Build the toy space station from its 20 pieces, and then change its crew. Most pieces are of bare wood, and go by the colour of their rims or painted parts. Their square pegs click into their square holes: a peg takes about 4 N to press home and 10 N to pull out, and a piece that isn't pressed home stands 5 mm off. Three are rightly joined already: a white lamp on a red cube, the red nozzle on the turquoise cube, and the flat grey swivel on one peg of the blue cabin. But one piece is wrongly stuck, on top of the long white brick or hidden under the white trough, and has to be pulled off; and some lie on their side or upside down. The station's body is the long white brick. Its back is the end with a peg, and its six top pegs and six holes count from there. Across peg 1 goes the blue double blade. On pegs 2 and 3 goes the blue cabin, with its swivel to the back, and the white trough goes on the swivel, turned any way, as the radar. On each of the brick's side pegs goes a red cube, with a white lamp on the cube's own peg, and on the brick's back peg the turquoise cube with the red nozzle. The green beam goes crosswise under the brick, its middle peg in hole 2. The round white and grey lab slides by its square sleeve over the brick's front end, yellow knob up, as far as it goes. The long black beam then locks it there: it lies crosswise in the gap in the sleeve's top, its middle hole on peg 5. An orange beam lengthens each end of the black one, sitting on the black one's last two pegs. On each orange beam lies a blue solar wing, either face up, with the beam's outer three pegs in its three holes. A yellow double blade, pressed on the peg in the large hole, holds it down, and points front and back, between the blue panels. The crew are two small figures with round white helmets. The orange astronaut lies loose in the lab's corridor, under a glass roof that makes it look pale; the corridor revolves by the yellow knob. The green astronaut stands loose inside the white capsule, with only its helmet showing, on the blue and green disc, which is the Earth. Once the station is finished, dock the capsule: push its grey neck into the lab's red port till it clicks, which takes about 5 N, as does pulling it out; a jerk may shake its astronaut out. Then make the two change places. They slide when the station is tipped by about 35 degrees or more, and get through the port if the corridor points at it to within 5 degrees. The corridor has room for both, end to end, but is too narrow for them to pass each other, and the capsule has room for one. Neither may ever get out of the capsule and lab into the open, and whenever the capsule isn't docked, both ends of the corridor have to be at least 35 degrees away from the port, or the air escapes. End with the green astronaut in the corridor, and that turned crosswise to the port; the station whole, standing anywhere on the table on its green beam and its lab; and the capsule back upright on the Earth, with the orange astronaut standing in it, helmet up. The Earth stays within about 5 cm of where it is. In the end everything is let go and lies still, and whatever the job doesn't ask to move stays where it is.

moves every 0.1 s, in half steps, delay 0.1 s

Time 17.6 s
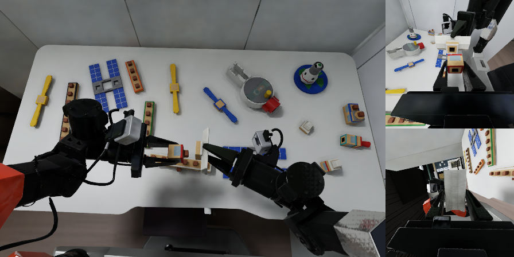C571 R507614278414513549504598480043 L493615277598520494498481402031

hold
R502502502
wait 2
R515510511495506490490
R530518522489512481490
R553528536482518467490
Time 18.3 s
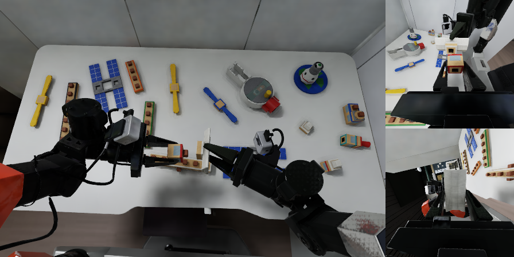C571 R509617280417522551511596475043 L493615277598519494498482402031

R567536545477524456490
R582544554470530446490
R586548554468530442490
R588552556468530440490
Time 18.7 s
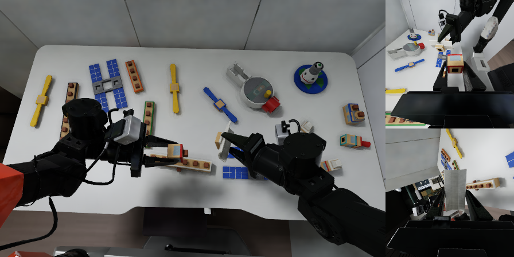C571 R527629290448564556541576450043 L493615277598519494498482402031

R588558556465530438490
R586568554463530438490
R584570554463530438490
R580576550464530440490
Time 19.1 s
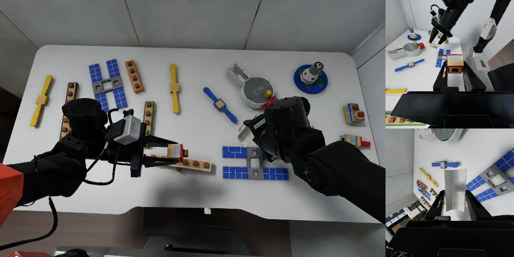C571 R543640299489588545553544427043 L493615277598519494498482402031

R574578547466530440490
R561580538468526446490
R546580531470524452490
R527576518480516469490
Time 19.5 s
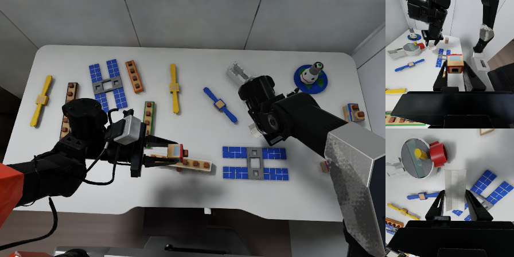C571 R556654306532592523547506412043 L493615277598519494498482402031

R509572511489506485490
R502554502496502494490
R500540500
R500522498
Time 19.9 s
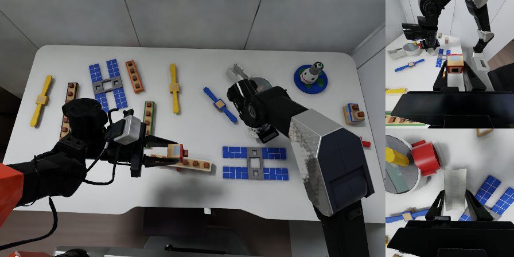C571 R558665307538591518545499410043 L493615277598519494498482402031

R502510496
R502504498
R502504498
R502504498
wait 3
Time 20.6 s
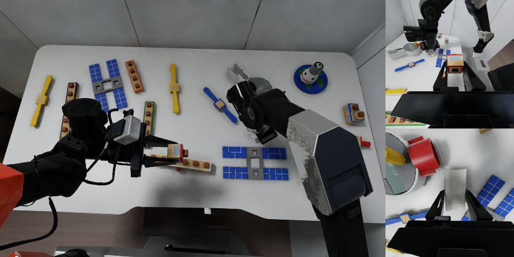C571 R558666307538591518544499410043 L493615277598519494498482402031

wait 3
R500500500500500500515
R500500500500500500515
R500500500500500500513
hold
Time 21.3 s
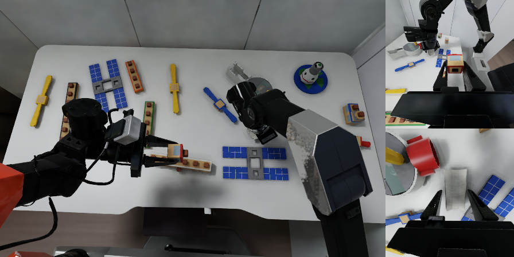C571 R558666307538591517544498410057 L493615277598519494498482402031

hold
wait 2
R496478498 L498500500
R494458496 L498500502
R486434497
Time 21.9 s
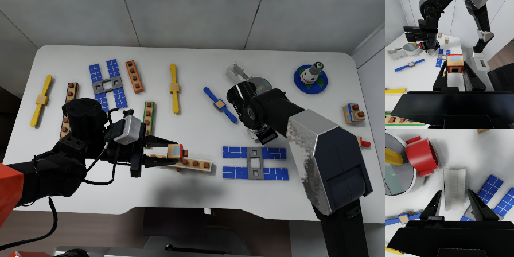C571 R558664306539591516544497410057 L493615277598519494498482402031

R480418497
R532430500511490491500 L517502507508498497490
R588448504519480479500 L535504512518498495490
R630490493518480475500 L566512519529498492490
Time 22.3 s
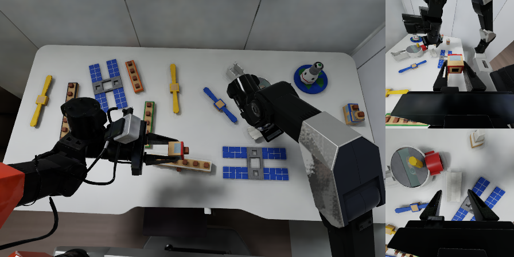C571 R563652307544586526552500414057 L495614279598517497499490401031

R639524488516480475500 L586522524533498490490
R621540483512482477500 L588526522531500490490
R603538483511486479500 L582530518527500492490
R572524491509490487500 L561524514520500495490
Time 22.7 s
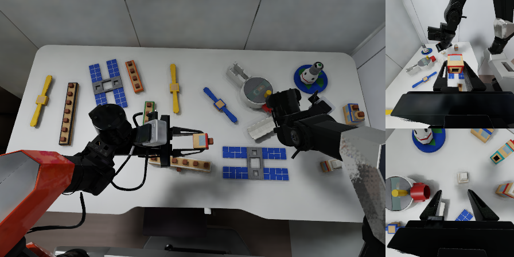C571 R586657307552574542564499423057 L510616284599510504503514401031

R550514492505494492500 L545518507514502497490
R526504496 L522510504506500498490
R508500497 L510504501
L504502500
